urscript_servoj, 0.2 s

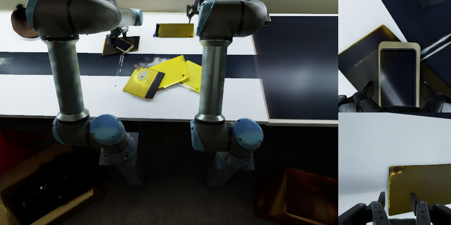R joints 89 -42 61 -109 -78 1, 791 -86 72, 0 22 -97, 3 97 22, 48. L joints 86 -56 94 -129 -90 -60, 657 353 20, 0 0 -100, -84 54 0, 87. Camera -338 1 970, 49 3 -87, 4 -100 -2
servoj([1.5478, -0.7296, 1.0574, -1.9066, -1.3535, 0.0226]) # right
rq_move(114) # right
servoj([1.5016, -0.9750, 1.6326, -2.2470, -1.5735, -1.0479]) # left
rq_move(0) # left

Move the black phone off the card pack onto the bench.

rq_move(115) # right
servoj([1.5015, -0.9680, 1.6357, -2.2541, -1.5734, -1.0483]) # left
rq_move(1) # left
